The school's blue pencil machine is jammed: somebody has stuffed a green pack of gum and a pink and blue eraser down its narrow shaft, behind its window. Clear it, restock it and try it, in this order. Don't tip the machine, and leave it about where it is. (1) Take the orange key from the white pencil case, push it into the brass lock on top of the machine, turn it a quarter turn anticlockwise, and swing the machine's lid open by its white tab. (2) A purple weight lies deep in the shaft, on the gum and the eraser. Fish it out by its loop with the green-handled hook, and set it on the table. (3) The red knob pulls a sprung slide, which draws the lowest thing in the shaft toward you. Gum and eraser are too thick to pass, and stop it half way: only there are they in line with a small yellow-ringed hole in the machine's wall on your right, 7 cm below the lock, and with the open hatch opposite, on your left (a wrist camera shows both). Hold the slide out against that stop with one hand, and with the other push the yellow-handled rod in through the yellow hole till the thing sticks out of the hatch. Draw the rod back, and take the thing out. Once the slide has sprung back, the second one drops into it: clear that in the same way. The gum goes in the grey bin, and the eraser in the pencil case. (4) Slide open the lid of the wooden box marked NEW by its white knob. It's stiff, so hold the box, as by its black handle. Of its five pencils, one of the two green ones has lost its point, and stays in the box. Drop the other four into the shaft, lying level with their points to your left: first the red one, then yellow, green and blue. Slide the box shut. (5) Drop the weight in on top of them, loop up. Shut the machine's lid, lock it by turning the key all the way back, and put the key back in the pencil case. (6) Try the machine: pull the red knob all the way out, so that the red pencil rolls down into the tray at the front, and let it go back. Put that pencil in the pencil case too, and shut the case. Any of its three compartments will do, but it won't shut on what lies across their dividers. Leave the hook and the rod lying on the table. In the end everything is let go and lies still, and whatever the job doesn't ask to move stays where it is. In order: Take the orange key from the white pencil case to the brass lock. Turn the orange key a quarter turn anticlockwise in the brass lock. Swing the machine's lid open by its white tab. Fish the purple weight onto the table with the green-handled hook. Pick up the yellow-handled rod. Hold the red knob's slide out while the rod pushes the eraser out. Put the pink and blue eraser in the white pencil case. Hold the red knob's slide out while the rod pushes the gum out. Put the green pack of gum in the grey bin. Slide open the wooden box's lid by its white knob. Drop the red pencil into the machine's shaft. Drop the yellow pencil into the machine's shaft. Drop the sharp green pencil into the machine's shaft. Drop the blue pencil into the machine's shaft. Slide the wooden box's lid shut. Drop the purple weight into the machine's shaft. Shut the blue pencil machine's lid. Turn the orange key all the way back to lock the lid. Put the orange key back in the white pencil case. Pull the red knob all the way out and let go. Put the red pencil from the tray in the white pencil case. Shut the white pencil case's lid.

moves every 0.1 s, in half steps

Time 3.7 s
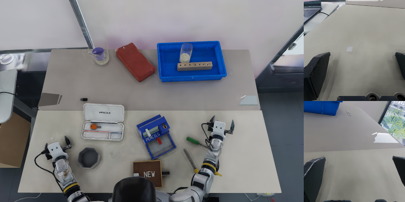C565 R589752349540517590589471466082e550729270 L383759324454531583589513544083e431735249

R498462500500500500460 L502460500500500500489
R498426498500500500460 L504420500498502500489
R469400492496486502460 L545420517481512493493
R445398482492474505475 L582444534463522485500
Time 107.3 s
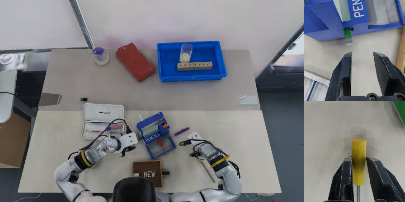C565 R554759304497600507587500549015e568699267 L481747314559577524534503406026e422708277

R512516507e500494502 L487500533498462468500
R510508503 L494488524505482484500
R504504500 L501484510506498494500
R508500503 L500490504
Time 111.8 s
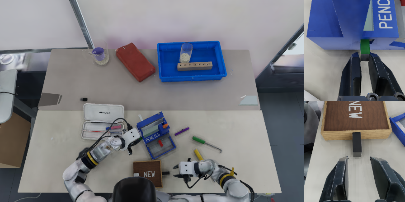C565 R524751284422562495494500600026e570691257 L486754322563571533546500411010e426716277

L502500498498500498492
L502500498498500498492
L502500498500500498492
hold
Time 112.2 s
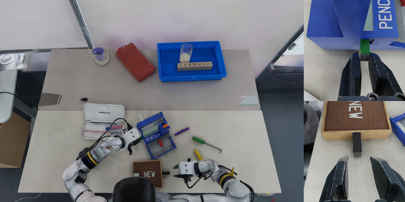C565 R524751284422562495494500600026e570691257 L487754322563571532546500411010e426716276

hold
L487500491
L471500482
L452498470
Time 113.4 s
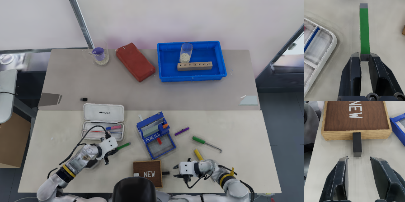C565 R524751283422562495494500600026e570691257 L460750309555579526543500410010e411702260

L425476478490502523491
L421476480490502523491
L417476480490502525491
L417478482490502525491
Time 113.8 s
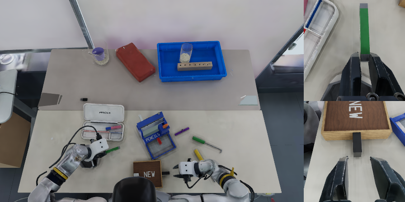C565 R524751283422562495494500600026e570691257 L448745304545587519540499409010e410693256

L415478484492500527491
L415480482490500527491
L415480482492500525491
L439486489495498518491
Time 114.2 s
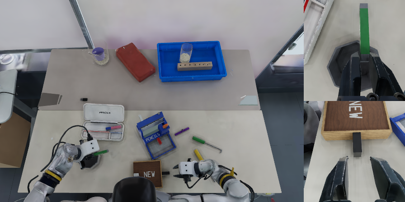C565 R524751283422562495494500600026e570691257 L436741300534593513538499408010e410687253

L446488492497498516491
L450492492495498516491
L446490494497496516491
L452490494497496514491
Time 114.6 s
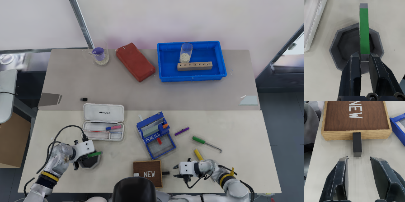C565 R524751283422562495494500600026e570691257 L430740299528595510537498407010e410685251

L458492495497496512491
L464494495497496512491
L466494497499496512491
L466494497499496512491
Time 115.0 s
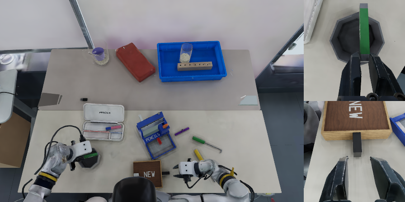C565 R524751283422562495494500600026e570691257 L427739297525597507536498407010e410684250

L464494497499494510491
L466494497499494510491
L472494500499494508491
L480498500500496506491
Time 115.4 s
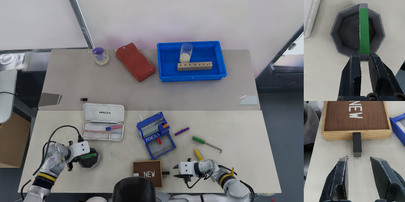C565 R524751283422562495494500600026e570691257 L424738297522597507536498407010e410683250

L482498501502494506491
L484498501502496504491
L484498501500494504491
L488500501
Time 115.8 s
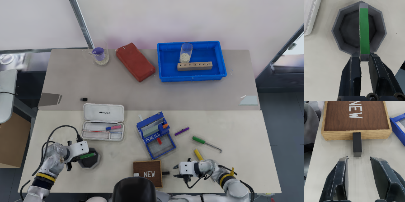C565 R524751283422562495494500600026e570691257 L423738297521598507537499407010e410683250

L490500501
hold
hold
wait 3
L502524500502502500491
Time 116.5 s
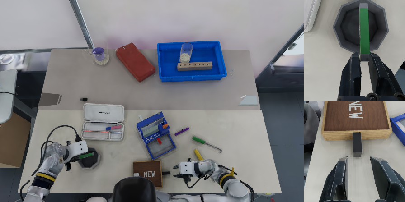C565 R524751283422562495494500600026e570691257 L422738297520598507539499408010e410683250

L502542500
L504544500
L504536500502502502491
L500532500
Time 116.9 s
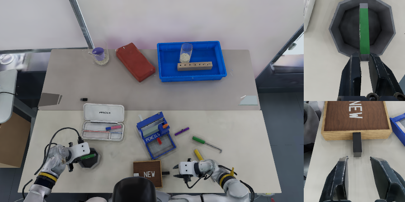C565 R524751283422562495494500600026e570691257 L422745297519598508538500408010e410685251

L500530498
L502526498
L502520500
L502512500
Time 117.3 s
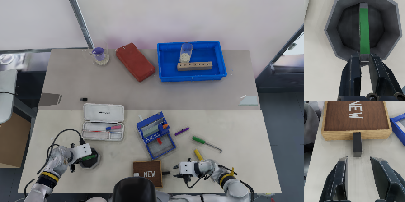C565 R524751283422562495494500600026e570691257 L422749297519598508538500408010e410687251

L500512500
L500514498
L502518498
L502514498
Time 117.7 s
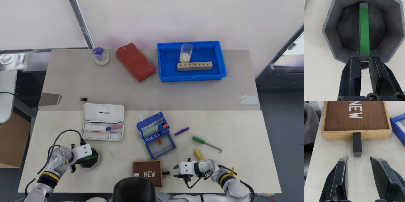C565 R524751283422562495494500600026e570691257 L422751297519598508538500408010e409688252

L502508500
L500504500
hold
hold
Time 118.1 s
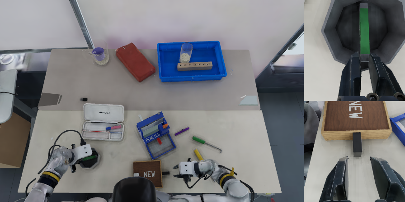C565 R524751283422562495494500600026e570691257 L422752297519598508538500408010e409689252

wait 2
L502502498500500500514
L502502498500500500510
L502500498500500500508
hold
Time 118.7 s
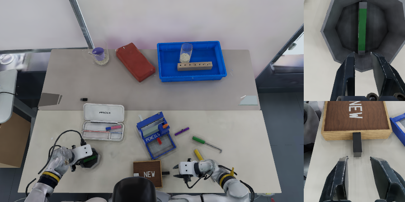C565 R524751283422562495494500600026e570691257 L422752297518598508538501407019e409689252

hold
hold
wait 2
L500470500
L502440500
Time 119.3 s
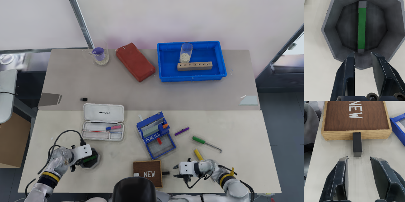C565 R524751283422562495494500600026e570691257 L422749297518598508538501408019e410687251

L539440491503508486500
L578460478506514472500
L613486468507520458500
L629500466510522453500
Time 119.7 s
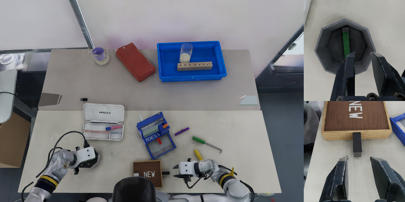C565 R524751283422562495494500600026e570691257 L434744293533594509531498405019e411682248

L635508464510524451500
L633510460510522451500
L634510458510522451500
L634512456508522450500
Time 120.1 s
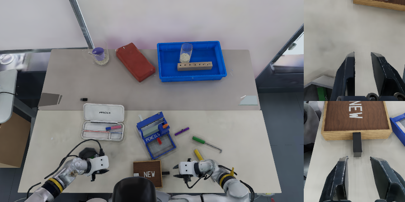C565 R524751283422562495494500600026e570691257 L456746287559580508518497402019e410685249

L632510456508524452500
L628510458509524455500
L580506470508516471500
L535504483503508488500
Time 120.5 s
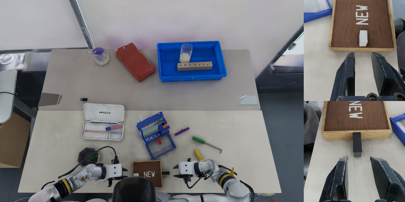C565 R524751283422562495494500600026e570691257 L475748281576564505507499400019e409696252

L507500492
L507500492
L507500492
L507500492
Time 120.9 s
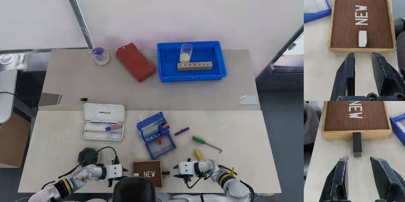C565 R524751283422562495494500600026e570691257 L475748281576564504506499400019e409696252

L504500494
L502500496
L502500498
hold
R486512501 L516510501500500498507
R472522500 L528520502502500498507
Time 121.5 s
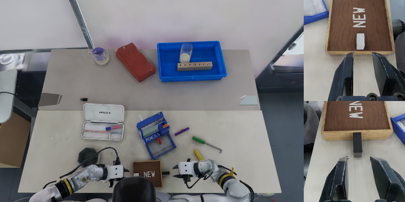C565 R523752283422562495494500600026e570692257 L477748280578563503505499400024e409698253

R470524500 L526524502
R474522498 L520524502
R478520498 L516520501
R478516498 L514518501
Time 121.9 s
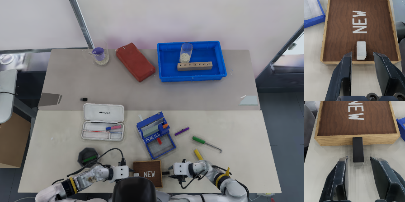C565 R518756283422562495494500600026e570696258 L482752280578563504505500400026e410704255

R482514499 L510516503
R486510499 L508512503
R486508499 L508512505
R484508499 L508512503
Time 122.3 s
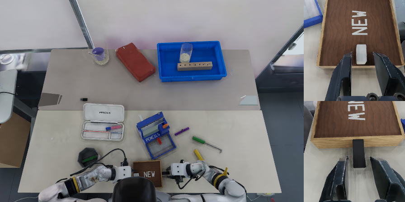C565 R516758283422563495494501600026e570698258 L484754280578563503505500400026e411707257

R482510499 L510512503
R486506499 L506510502
R492502499 L502506504
R494500500 L498504504
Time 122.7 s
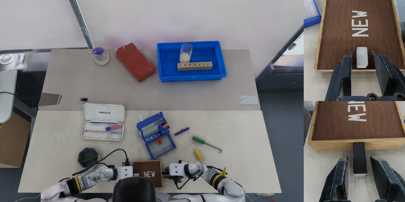C565 R515759283422563495494501600026e570700258 L485755280577563504505499400026e412709257

R494500500
R494500500
R494498500
hold
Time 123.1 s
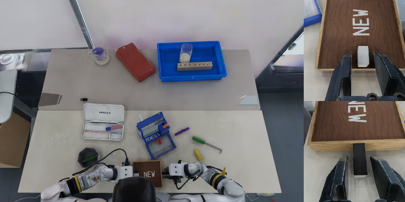C565 R514759283422562495494500600026e570700258 L485755281577564504505500400026e412709257

hold
hold
hold
R500500500500500500474 L502500500500500500475
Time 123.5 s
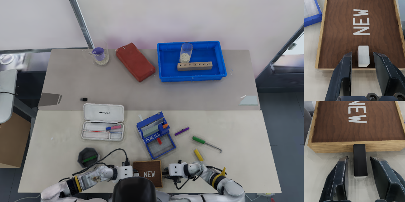C565 R514759283422562495494500600020e570700258 L485755281577564504505500400020e412709257

R500500502502500500474 L500500500500500500475
R500500500500500500487 L500500500498500500487
R500500500500500500487 L500500500498500500490
R500500500500500500487 L474500498498500500490
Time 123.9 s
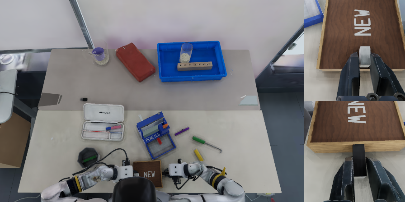C565 R514759283422562495494500600014e570700258 L485755281577563504505500400012e412708257

L448500496500500500490
L430500497
L430500497
L428500499
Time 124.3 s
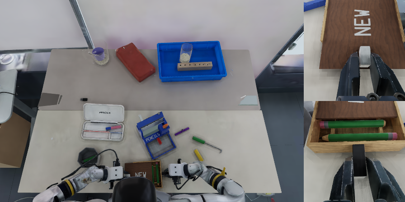C565 R514759283422562495493500600014e570700258 L474755280577563504506499400012e409701252

L428500499
L452500500
L456500501
L456500501
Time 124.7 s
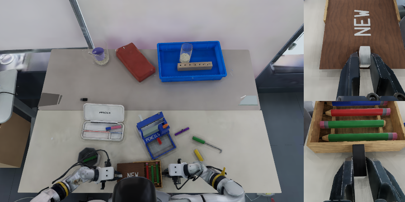C565 R514759283422562495494500600014e570700258 L465755280578563504505500400012e409697249

L452500498
L464500499
L468500500
L472500500
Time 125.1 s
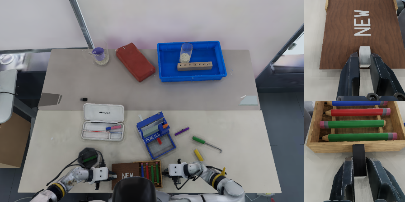C565 R514759283422562495494500600014e570700258 L460755279578563504505500400012e409695248

L472500500
L474500500
L478500500
L478500500
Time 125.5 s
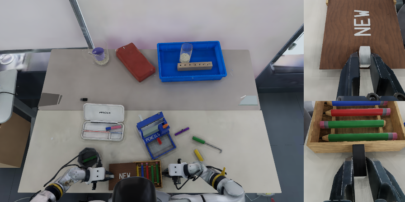C565 R514759283422562495494500600014e570700258 L457755279578563504505500400012e409695248

L476500500
L478500500
L484500501
L488500499
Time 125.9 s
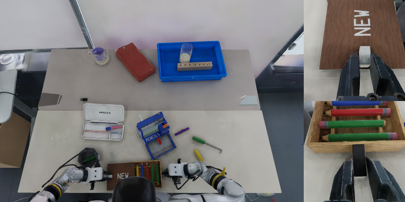C565 R514759283422562495494500600014e570700258 L455755279578563504505500400012e409694248

L490500499
L490500499
L492500499
L492500499
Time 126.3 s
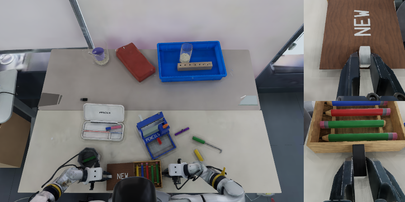C565 R514759283422562495494500600014e570700258 L455755279578563504505500400012e409694247

L494500502
L494502502
L496500502
hold
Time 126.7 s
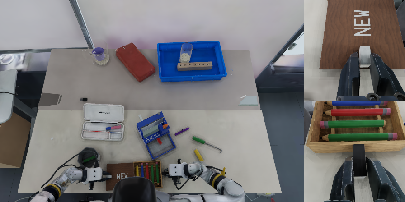C565 R514759283422562495493500600014e570700258 L454755279578563504505500400012e409694247

hold
hold
R500500502500500500514 L498502500500500502514
R500500500500500500507 L498500500500500502510
L500500500500500502506
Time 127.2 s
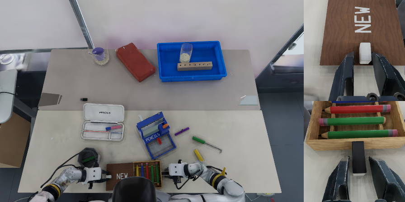C565 R515759283423563495494500600021e570700258 L453755279576564504506499400021e409694247

R496496500 L506498500
R496496500 L506498500
R496496500 L504498500
L504500500
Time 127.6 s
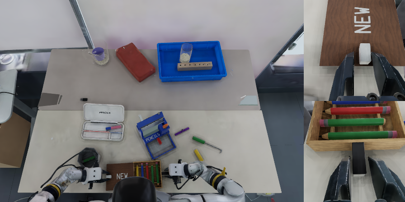C565 R514759283422563495494500600020e570700258 L453755279577564504506499400021e409693247

hold
hold
R522480502 L480482498
R546462503 L458464497
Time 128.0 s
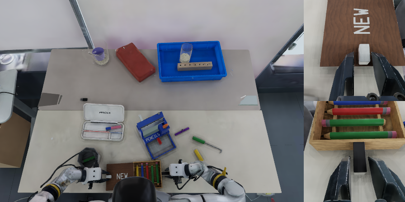C565 R517757283422563494493500600020e570698258 L452754279577564503504499400021e409692247

R536452505508480495500 L483444513500490506500
R506450506517458491500 L524436528499482510500
R480456504521438486500 L573434538495474516500
R472468498524432480500 L597440539493472517500
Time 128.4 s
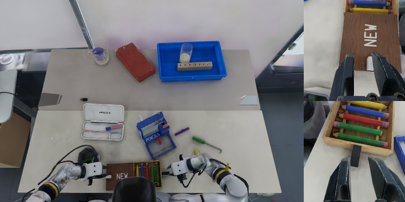C565 R517748284429568482467491594020e570694261 L457742285571569511514501401021e411683248

R464478497524430478500 L603446538488470521500
R462484497524430478500 L600452536488468523500
R462490501526430478500 L592454531484468525500
R464496503526432476500 L579464522479468533500
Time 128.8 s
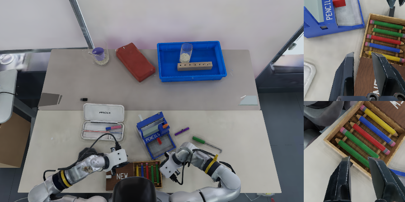C565 R509744283448578465429483568020e566700270 L479729295563574523529505405021e411691261

R463502505526434476500 L534492503478478528500
R462508503524434476500 L498516494479480516500
R463518505526434476500 L487526491482486505500
R465524507526434476500e424502576 L498506500494494500500
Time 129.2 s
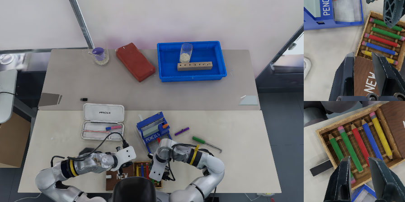C565 R500745283474589462406485529020e555706283 L481730294553582521537500407021e416686272

R465530509526434476500e416492570
R467534510526432476500
R482528505515456483500 L502498504
R495514510511482491500 L500496504
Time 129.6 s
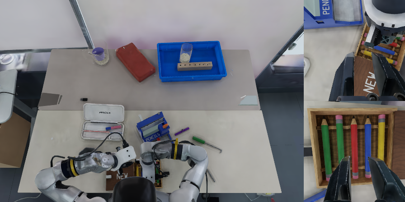C565 R495749283496594467400493494020e543706293 L481730294553582521538499407021e416685272

R503504510506498496500 L500498504
R497500508
R497498508
R498498506
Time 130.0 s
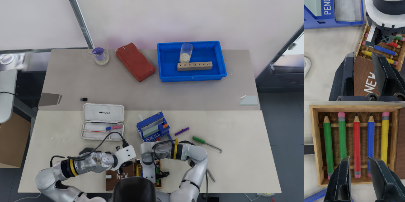C565 R496750284497595469400494493020e543706293 L480730294553582521538499408021e416685272

R498498506
R498498504
hold
hold
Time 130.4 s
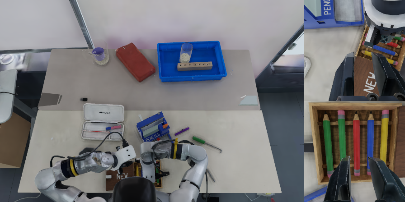C565 R495750284497595469400494493020e542706293 L481730294553582521538499408021e416685272

hold
R498514496500500500494
R499528492500500500494
R501526492
R503524492e498486506
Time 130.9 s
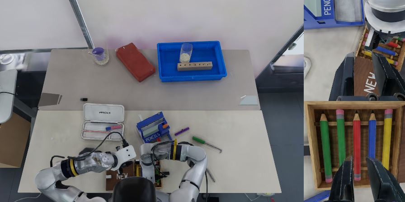C565 R495753284497595470400494493015e542707293 L481730294553582521538499408021e416685272

R501524492e495478508
R503526488
R503518488
R501514492
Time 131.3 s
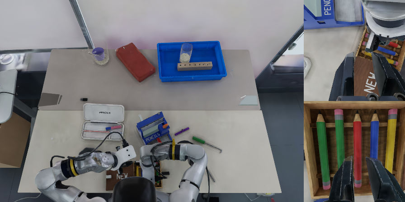C565 R495756283497595470400495493015e541705294 L481730294553582521538499408021e416685272

R501516492e496490506
R501516492e494486506
R503516492
R503518488
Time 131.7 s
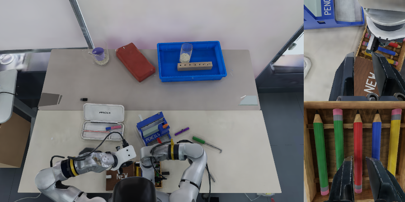C565 R495758282497596471400495493015e541703294 L481730294553582521538499408021e416685272

R501512492
R502508494
R502504496
R500504496
R500504496
R500502496
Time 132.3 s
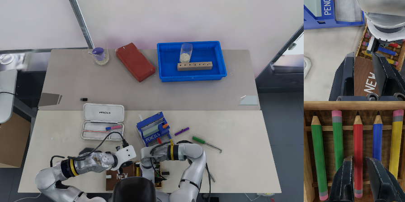C565 R495760282497595470400495493015e541704294 L481730294553582521538499407021e416685272

R500502496
hold
hold
R500500498498500500485
R500500498498500500485
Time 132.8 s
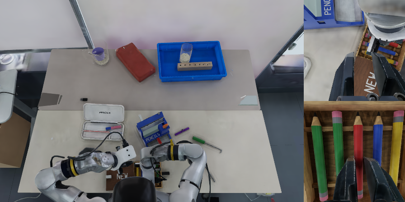C565 R495760282497595470400495493009e541704294 L481730294553582521538499407021e416685272

R500500498500500500492
R500500500500500500492
R500500500500500500492
hold
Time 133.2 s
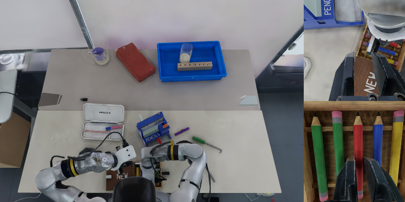C565 R495760282497595470400495493009e541704294 L481730294553582521538499407021e416685272

hold
R502478500
R502456500
R504426500
R504410502500502502492
